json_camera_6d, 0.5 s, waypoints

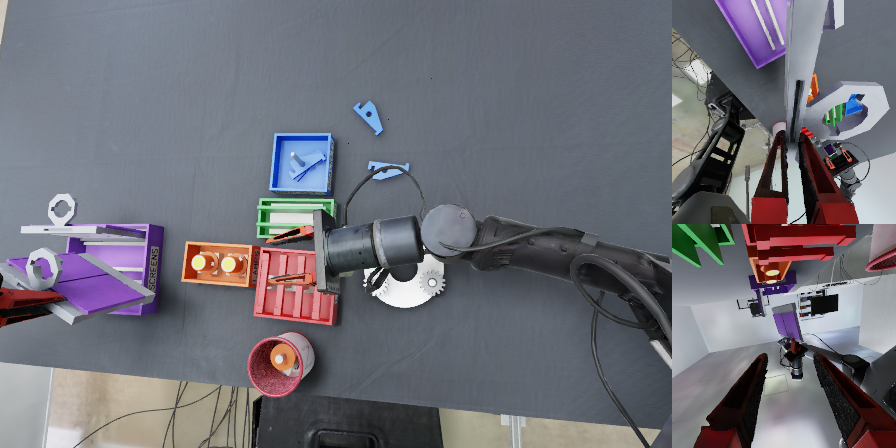R -80 49 514, -93 17 32, 7 95 -30, 46. L -373 106 490, 47 9 88, 40 -91 -12, 12. Camera 676, -19 -13 -97
{"right": {"position": [-0.080, 0.049, 0.514], "rotation": [0.359, 0.261, 0.896, 0.070, 0.950, -0.304], "gripper": 0.046}, "left": {"position": [-0.373, 0.106, 0.490], "rotation": [-0.783, -0.411, 0.467, 0.404, -0.907, -0.120], "gripper": 0.012}}

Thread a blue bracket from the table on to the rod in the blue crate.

{"right": {"position": [-0.002, -0.025, 0.567], "rotation": [0.759, 0.206, 0.618, -0.076, 0.970, -0.229], "gripper": 0.048}, "left": {"position": [-0.448, 0.106, 0.570], "rotation": [-0.891, -0.028, 0.454, -0.011, -0.996, -0.083], "gripper": 0.000}}
